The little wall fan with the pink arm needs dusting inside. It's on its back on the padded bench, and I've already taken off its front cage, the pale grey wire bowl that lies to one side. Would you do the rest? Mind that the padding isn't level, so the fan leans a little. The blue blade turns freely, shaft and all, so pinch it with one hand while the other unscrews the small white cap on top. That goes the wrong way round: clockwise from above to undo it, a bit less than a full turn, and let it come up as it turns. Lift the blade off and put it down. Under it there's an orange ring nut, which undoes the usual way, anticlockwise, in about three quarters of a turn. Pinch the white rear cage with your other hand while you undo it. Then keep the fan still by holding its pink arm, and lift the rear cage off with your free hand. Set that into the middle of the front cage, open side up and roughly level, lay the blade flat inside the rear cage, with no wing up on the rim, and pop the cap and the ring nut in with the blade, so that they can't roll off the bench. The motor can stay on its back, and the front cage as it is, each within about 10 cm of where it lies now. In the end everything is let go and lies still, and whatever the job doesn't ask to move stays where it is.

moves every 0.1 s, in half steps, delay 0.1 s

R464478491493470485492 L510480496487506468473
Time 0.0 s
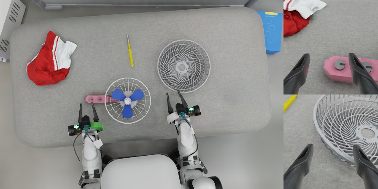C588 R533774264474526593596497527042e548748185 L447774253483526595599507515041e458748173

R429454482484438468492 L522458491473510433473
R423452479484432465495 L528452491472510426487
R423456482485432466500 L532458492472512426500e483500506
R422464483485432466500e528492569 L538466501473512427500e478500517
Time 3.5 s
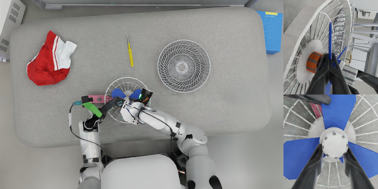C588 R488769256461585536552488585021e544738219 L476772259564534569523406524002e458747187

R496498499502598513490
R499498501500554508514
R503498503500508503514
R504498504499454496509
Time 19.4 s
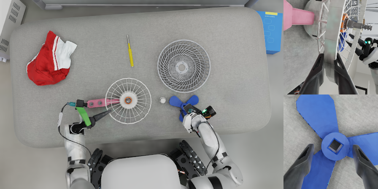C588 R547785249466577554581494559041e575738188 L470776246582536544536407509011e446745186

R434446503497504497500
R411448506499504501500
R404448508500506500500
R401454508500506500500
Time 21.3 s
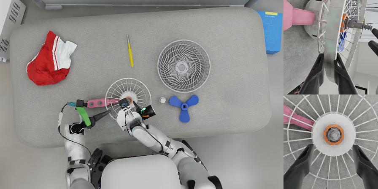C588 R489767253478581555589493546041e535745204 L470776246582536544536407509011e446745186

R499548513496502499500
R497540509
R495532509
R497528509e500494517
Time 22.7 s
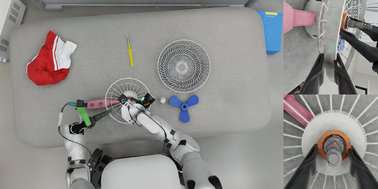C588 R488779257460584538560492580029e540741212 L470776246582536544536407510011e446745186

R501498501500400489490
R501498499500400489490
R501500496500446492514
R501500493500490497513
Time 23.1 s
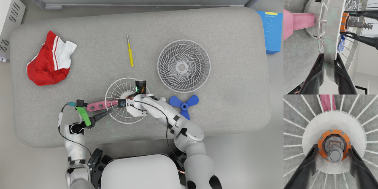C588 R488779256451587505493490599031e542735223 L470776246582536544536407510011e446745186

R497500492500544506509e524514487
R500504494500592508500e523532464
R500506492499604510500
R498504493499608513500
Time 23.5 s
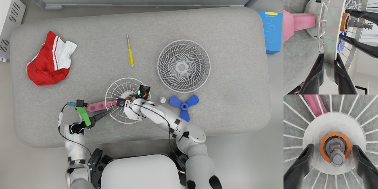C588 R488779256455585527533488594041e543737219 L470776246582536544536407510011e446745186

R496500496499604513500
R497500497499600513500
R500502497497554509478
R503502497497508503478
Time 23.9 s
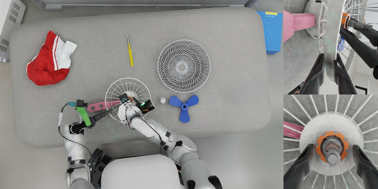C588 R489779257478582553588493547036e538742211 L470776246582536544536407510011e446745186

R506500503499456496489
R504500504498410490491
R503498506500400489491
R503500506500402489491
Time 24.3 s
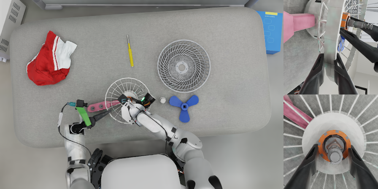C588 R488778257460583538560492580029e542740215 L470776246582536544536407509011e446745186

R501500501500402489490
R501500499500402486490
R503500494500446492514
R503502491500490497513
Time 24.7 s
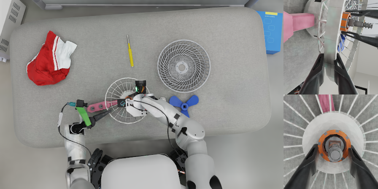C588 R488778256451587506494490599031e543733224 L470776246582536544536407509011e446745186

R498504490500544506509
R498504493500590508500e522536463
R500504492497600511500e505536457
R497502494499602510500
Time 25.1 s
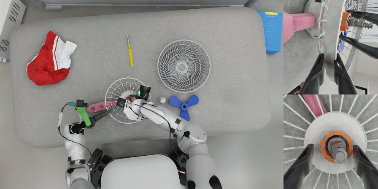C588 R488778256455585527535489593041e544737220 L470776246582536544536407509011e446745186

R496500496499602513500
R497500497500598514500
R500502497499554507478
R503502497497510503478
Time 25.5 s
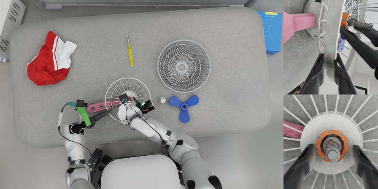C588 R489778257478581554588493547036e539742212 L470776246582536544536407509011e446745186

R506500503499454496489
R504500504498410490491
R503500506500402489491
R501500504498402487490
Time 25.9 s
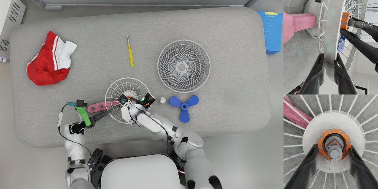C588 R488778257460583539560491580030e543739216 L470776246582536544536407509011e446745186

R501500501498400487490
R501500499500400489490
R503502494500446492514
R501502490500490494513
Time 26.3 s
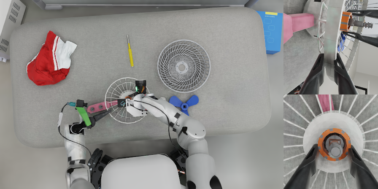C588 R488778256451587506493490599031e543732225 L470776246582536544536407509011e446745186

R498502490500544506508
R498502493500590511500
R500504492497600511500
R497504494497600511500
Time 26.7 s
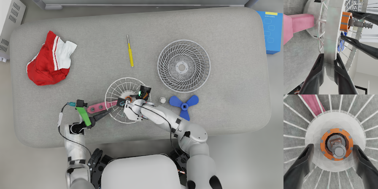C588 R488778256455585528536489593041e544736220 L470776246582536544536407509011e446745186

R494502497499598513500
R496500499499598513500
R501500499499554507479
R503502497499508501479
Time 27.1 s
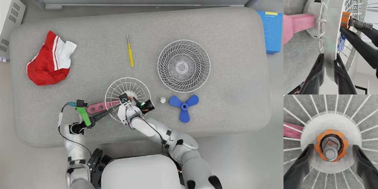C588 R489777257478582553588493547036e539741213 L470776246582536544536407509011e446745186

R506500503499456496489
R504500504498410490490
R504500504500400489490
R503500503498402487491
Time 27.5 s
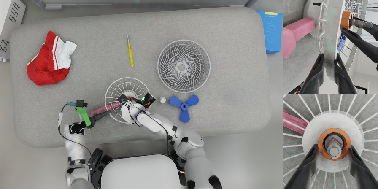C588 R488777257460583539560491580030e543739217 L470776246582536544536407509011e446745186

R500500500498402487490
R500500497500400489490
R500492494500446494490
R500486494500490497490
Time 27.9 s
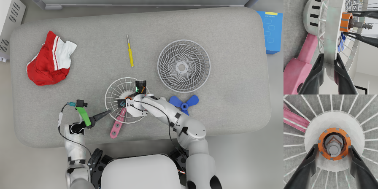C588 R488777256451587506493490599030e543732226 L470776246582536544536407509011e446745186

R499488496
R496494499
R496496499
R496496499
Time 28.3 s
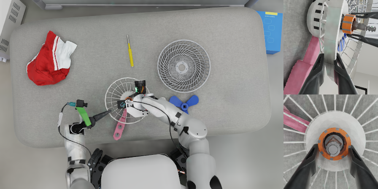C588 R489776256452588505491490599030e544731226 L470776246582536544536407509011e446745186

R496496499
R496496499
R497498500
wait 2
R496506499
R494512500
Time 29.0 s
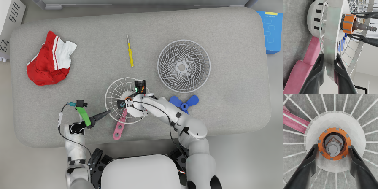C588 R488776256451587505491490599030e544731226 L470776246582536544536407509011e446745186

R497510497499500499514
R498504493499500499513
R500504494500544503508e520512488
R504506496500590506500e523532470
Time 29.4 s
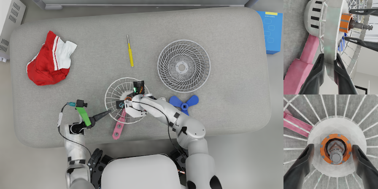C588 R487776255450586508498490599040e543732225 L469776246582536544536407510011e446745186

R508510494499604507500
R504508496499606510500
R501506496499604510500
R503506500499602510500
